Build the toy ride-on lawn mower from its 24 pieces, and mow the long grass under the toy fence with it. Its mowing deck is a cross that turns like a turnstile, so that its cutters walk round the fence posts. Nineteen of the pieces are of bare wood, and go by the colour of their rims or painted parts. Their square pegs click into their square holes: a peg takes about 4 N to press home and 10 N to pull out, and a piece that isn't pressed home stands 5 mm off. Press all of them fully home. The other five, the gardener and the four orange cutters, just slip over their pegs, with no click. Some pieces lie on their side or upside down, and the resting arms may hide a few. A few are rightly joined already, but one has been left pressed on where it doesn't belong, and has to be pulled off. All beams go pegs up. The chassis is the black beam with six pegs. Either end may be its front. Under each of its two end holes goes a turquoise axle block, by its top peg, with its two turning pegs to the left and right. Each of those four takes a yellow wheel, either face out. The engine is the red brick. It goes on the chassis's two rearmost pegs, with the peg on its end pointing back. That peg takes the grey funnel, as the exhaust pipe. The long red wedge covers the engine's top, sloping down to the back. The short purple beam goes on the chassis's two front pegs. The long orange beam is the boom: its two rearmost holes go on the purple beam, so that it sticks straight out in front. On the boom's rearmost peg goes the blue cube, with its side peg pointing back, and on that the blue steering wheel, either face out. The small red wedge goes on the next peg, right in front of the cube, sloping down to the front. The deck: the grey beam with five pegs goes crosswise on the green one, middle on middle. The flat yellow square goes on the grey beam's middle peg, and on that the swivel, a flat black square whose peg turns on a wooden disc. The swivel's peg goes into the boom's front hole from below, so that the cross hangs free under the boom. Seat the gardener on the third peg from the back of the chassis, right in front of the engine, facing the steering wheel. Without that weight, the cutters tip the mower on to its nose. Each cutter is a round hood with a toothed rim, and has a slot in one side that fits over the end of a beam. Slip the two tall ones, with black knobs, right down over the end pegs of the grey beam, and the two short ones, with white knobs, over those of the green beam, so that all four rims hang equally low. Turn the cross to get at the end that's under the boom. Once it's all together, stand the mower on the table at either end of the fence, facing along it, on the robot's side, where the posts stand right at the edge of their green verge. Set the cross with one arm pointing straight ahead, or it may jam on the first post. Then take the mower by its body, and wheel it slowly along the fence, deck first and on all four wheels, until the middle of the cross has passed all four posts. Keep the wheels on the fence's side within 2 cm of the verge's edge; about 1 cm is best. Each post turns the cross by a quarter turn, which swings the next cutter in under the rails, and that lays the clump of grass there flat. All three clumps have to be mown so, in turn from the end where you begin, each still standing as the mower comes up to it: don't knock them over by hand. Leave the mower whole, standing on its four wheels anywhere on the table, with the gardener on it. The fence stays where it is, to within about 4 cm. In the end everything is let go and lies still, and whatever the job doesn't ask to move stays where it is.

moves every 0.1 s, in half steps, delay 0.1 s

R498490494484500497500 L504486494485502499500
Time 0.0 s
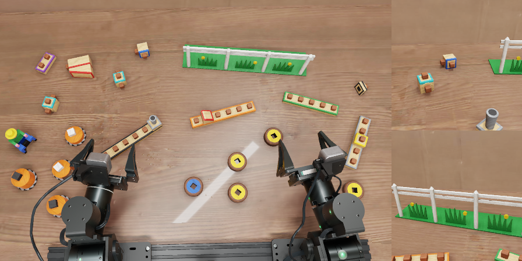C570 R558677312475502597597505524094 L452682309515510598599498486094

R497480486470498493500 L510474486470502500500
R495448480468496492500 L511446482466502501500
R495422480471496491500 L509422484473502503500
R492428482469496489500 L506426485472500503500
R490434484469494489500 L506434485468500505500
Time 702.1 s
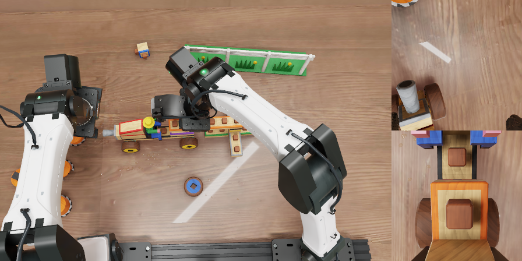C570 R493698326474597498492500600031 L437686329496593536510465593066

R525566487492502482490
R538592481488502472490
R553614476483504463490
R564636472481504456490
R561632475481504456490
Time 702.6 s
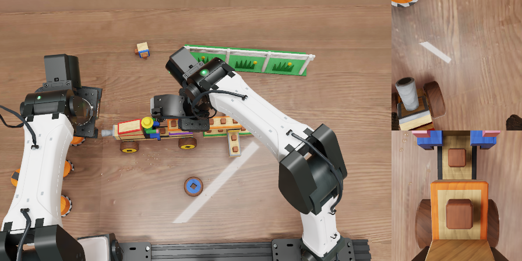C570 R492698326472596498493499600031 L437686329496593536510465593066

R561632475481504458490
R559626476484504459490
R559624476484504459490
R561628475481502458490
R561628475481502458490
R547598482489502468490
R533570487492502477490
R525554492496500482490
R515530495499500490490
R517534494498500488490
R516536492498500488490
R517536494498500488490
R517536494498500488490
R516536492498500488490
R517536494498500488490
R517536494498500488490
R517536494498500488490
R515528495499500490490
R513520495499500492490
R512514498499502492490
R513506500500502494490
R510498503
R508492504501502497490
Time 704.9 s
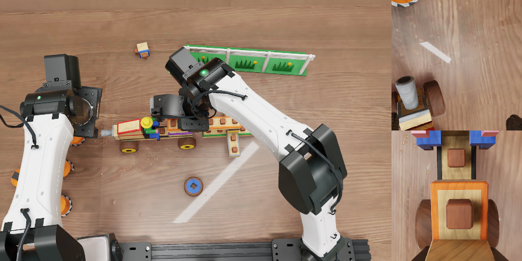C570 R492699326473596498493500600031 L437686329496593536510465593066

R501482508
R497476510505502502490
R498468507510500503490
R501466504511500502490
R503466503511500501490
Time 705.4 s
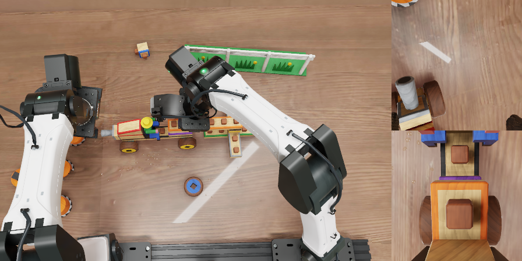C570 R492697326473596498493501600031 L437686329496593536510465593066

R503466503511500501490
R501466504511500502490
R501466504510500503490
R501466502510500503490
R499468503510500503490
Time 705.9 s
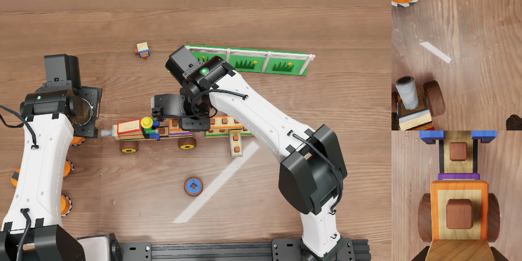C570 R493696326474596499493499600031 L437686329496593536510465593066

R499476503507500502490
R498488501
hold
hold
hold
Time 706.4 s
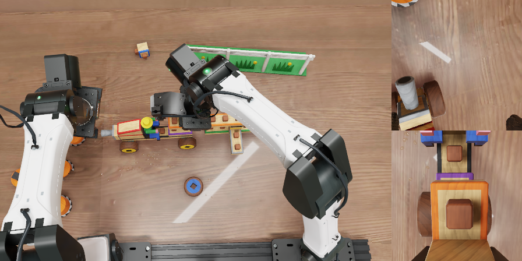C570 R493693326473596502493496600031 L437686329496593536510465593066

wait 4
R497508499
R497514499497500499490
R499516496
R497522499494500496490
R497528497494500494490
R496530499494500496490
R497534499494500494490
R502536499492502494490
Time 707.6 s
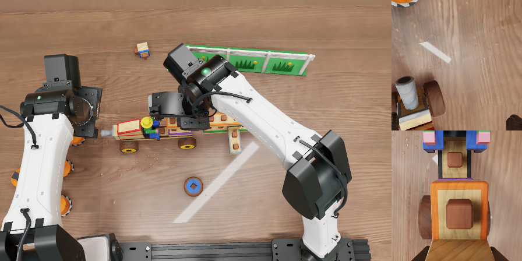C570 R492692326472596503492495600031 L437686329496593536510465593066

R502534499492502494490
R502532499494502494490
R500532500494500494490
R502528499494500496490
R500516500
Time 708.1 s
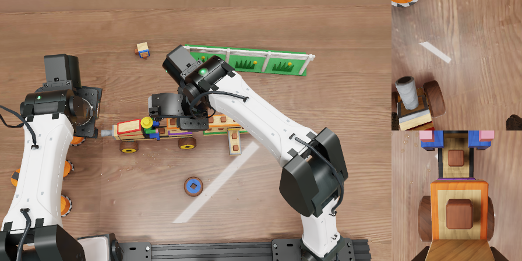C570 R492696326475597500493498600031 L437686329496593536510465593066

R502504499
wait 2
R502506499
R502512499497500499490
R503518497
R503522497494500496490
R503524497494500496490
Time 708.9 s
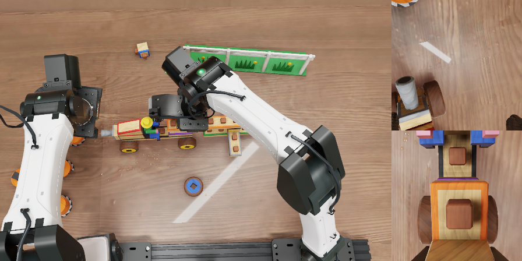C570 R492697326475597499493499600031 L437686329496593536510465593066

R503526497494500496490
R502520499
R503518497497500497490
R505524496
R507530496
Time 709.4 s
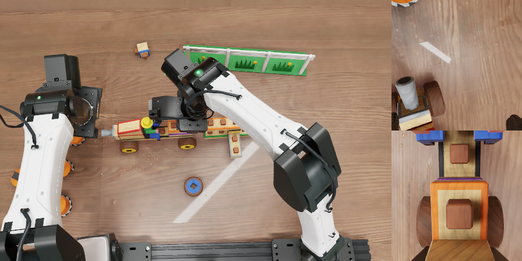C570 R492700326477597498493501600031 L437686329496593536510465593066

R520554491494500487490
R535578484488500479490
R548600479485502469490
R559620476481502462490
R556612477481502464490
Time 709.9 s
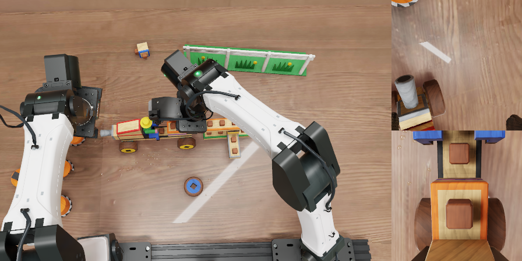C570 R491701326476597497493501600031 L437686329496593536510465593066

R554612478482502466490
R540584482487500475490
R530558488492500482490
R516534492495500491490
R506510498500500500490
R507512496
R507512496
R509514495
R509512497
R509512497
R509512495
R509512497
R509512497
R509512497
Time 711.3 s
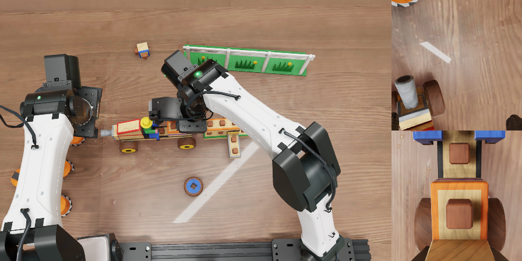C570 R491701326476597498493500600031 L437686329496593536510465593066

R508512497
R507512496
R504506499 L511504526502514506500
R498498501500500500490 L519510550502530512500
R498500501500500500528 L523512573502542518500
R498500501500500500528 L527504586504548524500
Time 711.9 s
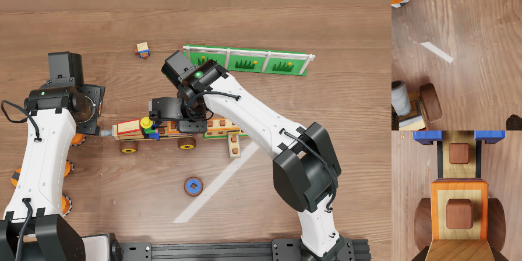C570 R491701326476597498493500600036 L439690334497594534519467592066

R498500501500500500522 L526496590507550527500
L526496590508552529500
R500480506503500501500 L528498590508552529500
R502462512506502504500 L529500592508552531500
R499462515506502504500 L520494565506538523500
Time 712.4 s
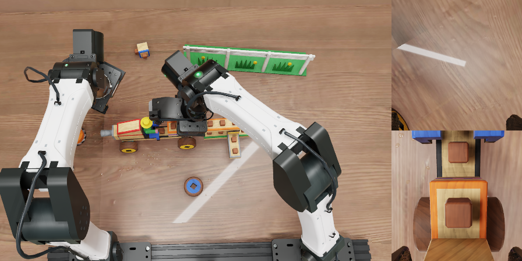C570 R492701326477597498493500600058 L445693351495592538551469581066

R503450514506502506500 L520494565506538523500
R508440510506502506500 L523492574506540525500
R508444510506502506500 L523494562505532521500
R513438502508506506500 L528500562506536523500
R518432492512510504500 L529496573506538525500
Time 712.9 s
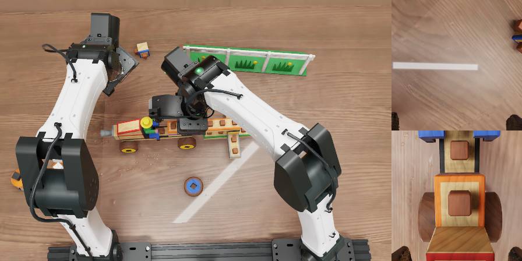C570 R492698326478597498493501600058 L449696362493592540569476568066

R518436490510510505500 L524492566508532523500
R526444483515518507500 L529498566506534523500
R535460473518526509500 L531498574506538525500
R530468477515524507500 L528496562505532521500
R528464476516526509500 L530506557502534525500
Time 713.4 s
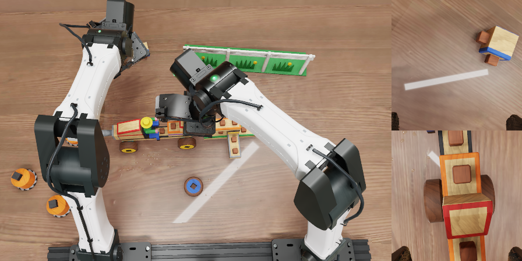C570 R497689323474596510504491599058 L454697376492589544584483551066

R526470476517528511500 L528508558503534527500
R525476475513524508500 L528506556504532524500
R518476483508518506500 L522518539501530523500
R508484493506510504500 L517518530503526520500
R505490496503506503500 L513518527505524520500
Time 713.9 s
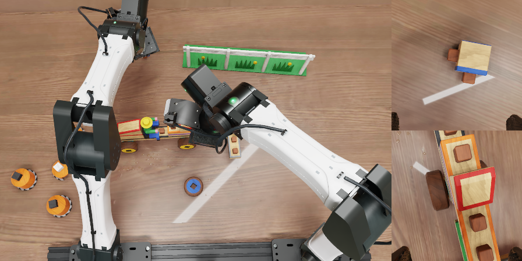C570 R501687320471594520516484597058 L458702383489589545593493536066

R502490495 L513514525504522518500
R501486496 L509512520503516514500
R501486496 L506512517503510509500
R501488496 L504510518504506507500
R501492497 L501510516502506506500
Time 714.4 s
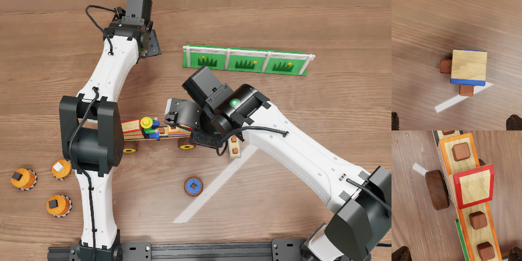C570 R501686320471593521518483597058 L459705386488587548596497528066

L498516513500504506500
L498516513500504506500
L498506513504502505500
L501496515504502505500
L499494511
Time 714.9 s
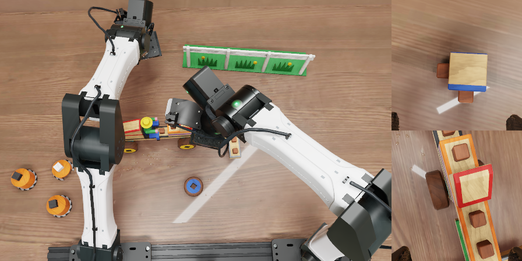C570 R501685319471593522518483597058 L459708387488587547596498527066

L499496509
L499496509
L499494509
L500496506
L501496504
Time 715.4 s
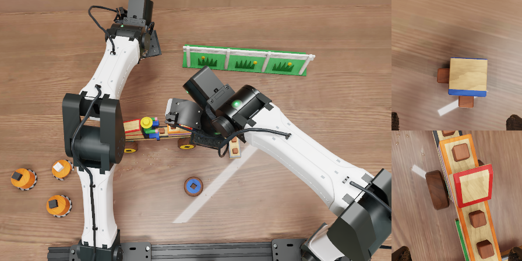C570 R501685319471593522518483597058 L458708388487587548596500527066

hold
hold
hold
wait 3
L501524515
L497546528
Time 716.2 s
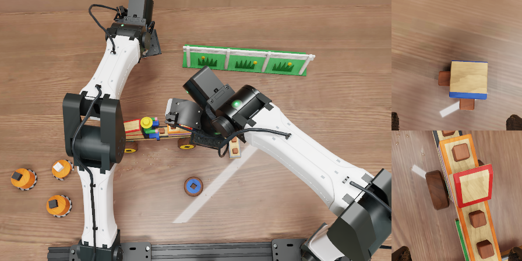C570 R501685319471593522518483597058 L458708389487587548596500526066

L496548525500502500500
L493548523
L491534524
L492524526
L492524520
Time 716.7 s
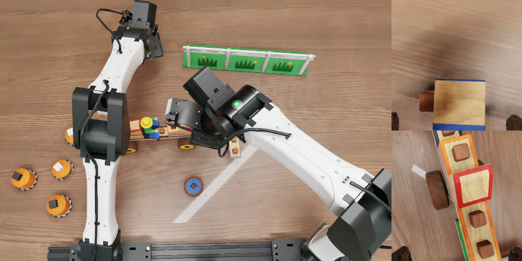C570 R501685319471593522518483597058 L459718393486587547597502525066

L491520518
L491518518
L491514518
L489514517
L489508512
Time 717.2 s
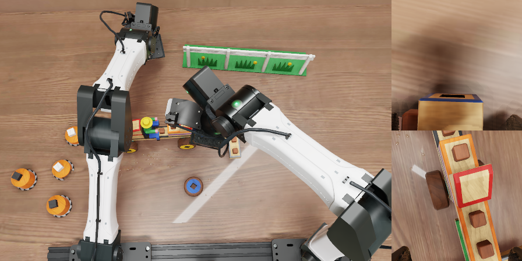C570 R501685319471593522518483597058 L459723396486587547597502524066

L488502508
L488498508
L493498504503500497500
L499498503
L501498497501502496500
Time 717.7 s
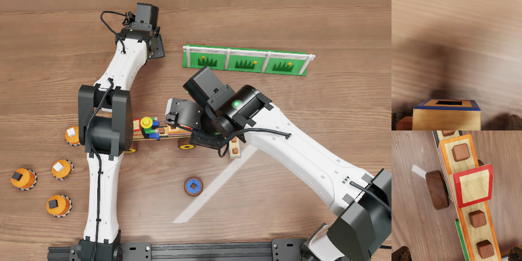C570 R501685319471593522518483597058 L459723396487586548597502524066

L501500496501502496496
L497500497
L496500495
L496502493
L497502492
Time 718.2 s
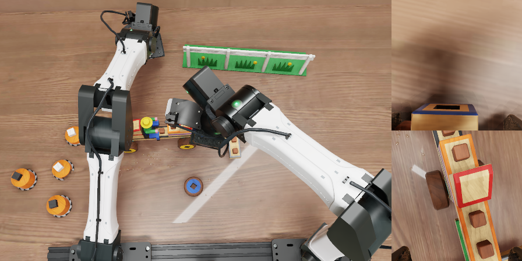C570 R501685319471593522518483597058 L459723397487586549597502524063

L500500494
L498498494499500496494
L498496494497500497494
L496496495
L494496496
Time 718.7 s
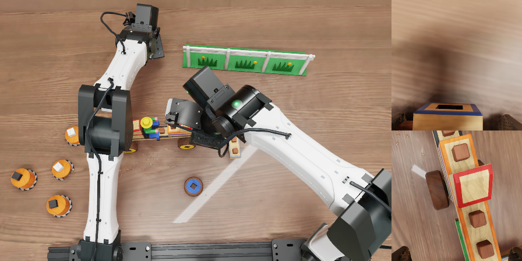C570 R501685319471593522518483597058 L460723397489586549597500523058

L495494498
L496494499
L496494499501498502495
L496496501503498501495
L496496501
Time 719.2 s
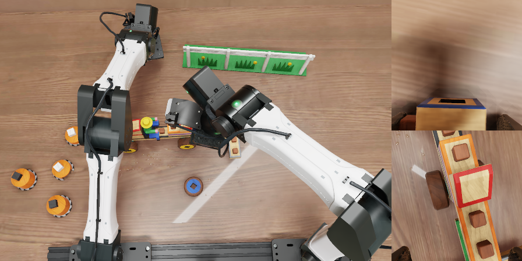C570 R501685319471593522518483597058 L460723396489587548597500523053

L497496503
L497496503
L498496505
L497496503503498501460
L497496503503498501460
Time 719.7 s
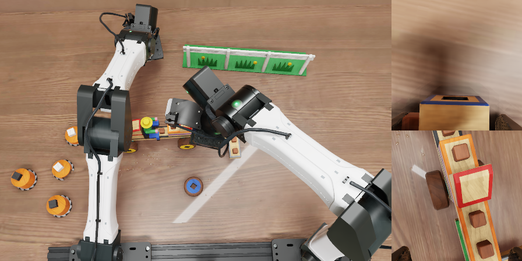C570 R501685319471593522518483597058 L460723395489587548597500523042

L497498503501498502460
L497496503501500502460
L499496503501500502460
L499496504
L501498504
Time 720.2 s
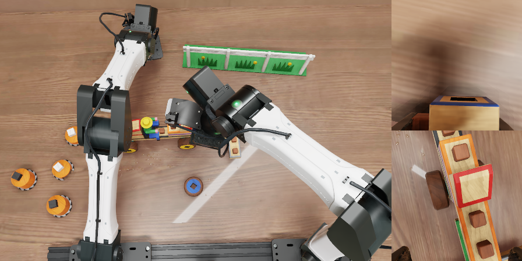C570 R501685319471593522518483597058 L459723395488587548597500523042

L501498504
L501498504
L501498504
L501496504
L501496504
L503498503
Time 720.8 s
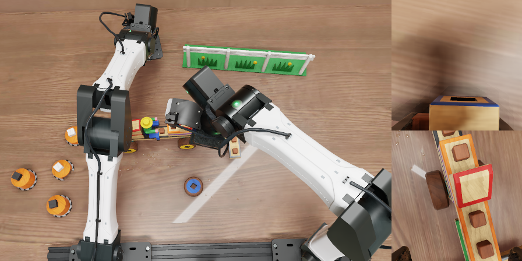C570 R501685319471593522518483597058 L459723396488587548597500523042

hold
hold
L502480506504500499490
L504456511508500497490
L503442509508500497490
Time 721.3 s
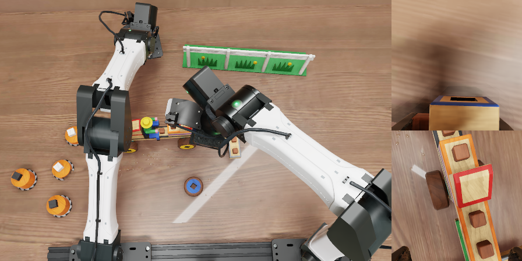C570 R501685319471593522518483597058 L459721396488586549597500523042

L503434508506500498490
L483444482502506499490
L464452464499514498490
L468468462497514499490
L465482453495520498490
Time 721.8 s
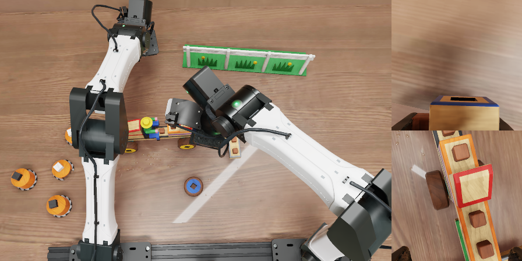C570 R501685319471593522518483597058 L454713393488587548598502521042

L469496439495528498490
L472500429492534496490
L467494427497536497490
L467490427501538496490
L472494425499538496490
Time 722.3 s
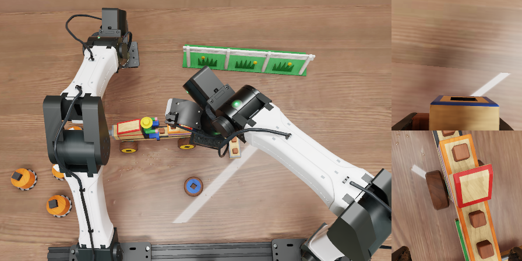C570 R501685319471593522518483597058 L444713381494588547600503507042

L474500424501538496490
L479504427502538495490
L484506429501536496490
L494502445502530495490
L502508457502526495490
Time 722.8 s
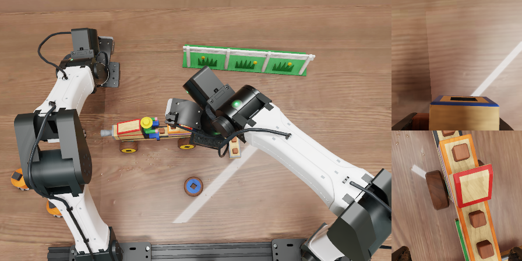C570 R501685319471593522518483597058 L435714369502588548600503491042

L507514464502522495490
L507518464502518493490
L505518466502516493490
L508508474502512493490
L513508483502510493490
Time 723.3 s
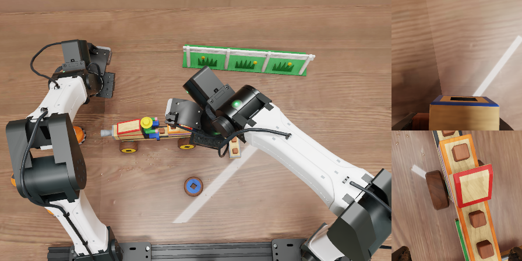C570 R501685319471593522518483597058 L433717364506588548599503483042

L516510486502508493490
L516516486502506493490
L516522484500506494490
L515524482498506494490
L514522480497506492490
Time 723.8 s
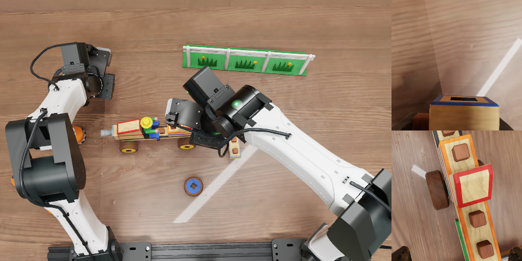C570 R501685320471593522518483597058 L434717365506586550598503482042

L514522480496504493490
L514520480496504493490
L515520482496504493490
L515520482496504493490
L515520482496504493490
L512516485498504494490
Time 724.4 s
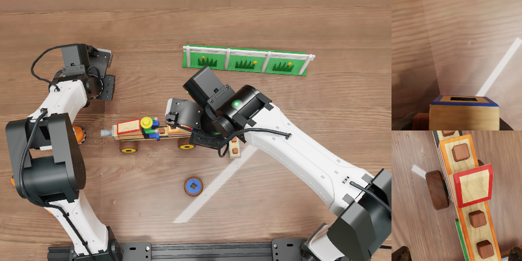C570 R501685320471593522518483597058 L434719364508587549598502481042

L509510490
L505504496
hold
hold
hold
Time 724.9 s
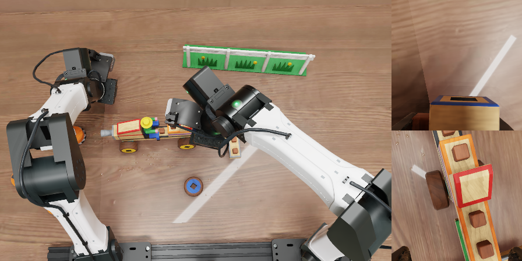C570 R501685320471593522518483597058 L436720363510587549598500480042

hold
R514484487500504500500 L498514488496500499490
R528470471500508500500 L496530476491500499490
R547470452498512501500 L499530479494500500490
R557478443499514503500 L503524490
R552492447496514501500 L506518498
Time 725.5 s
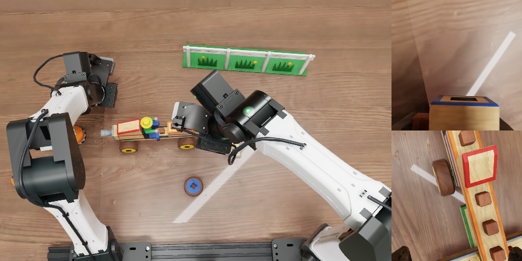C570 R507681314471593524521482596058 L435723360510587547598500479042

R553502446494514500500 L506512504500502500490
R557506443494514500500 L504508507500502500490
R552506447496512499500 L504508507500500500490
R552504447496514499500 L504510505500500500528
R555510443496514499500 L505510502500500500528
